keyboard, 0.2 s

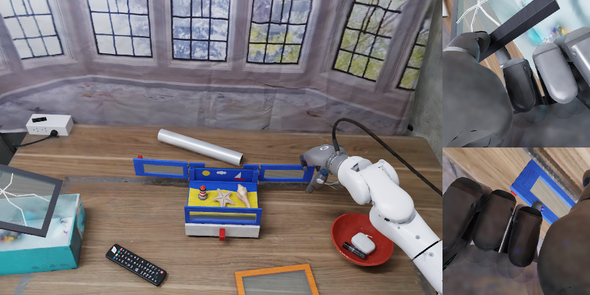R 266 767 684, 9 98 17, -2 17 -98, 54, tips -55 -129 238, -51 -196 238, -17 -140 136, 2 -141 135, 18 -144 125. L -564 676 558, 86 45 23, -50 84 23, 9, tips -54 155 223, -55 173 223, -28 144 137, -6 148 132, 11 152 128. Camera 918, 2 69 72, 100 -3 0

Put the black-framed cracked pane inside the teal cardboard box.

R> z3 L> f7 e1 j1 x9
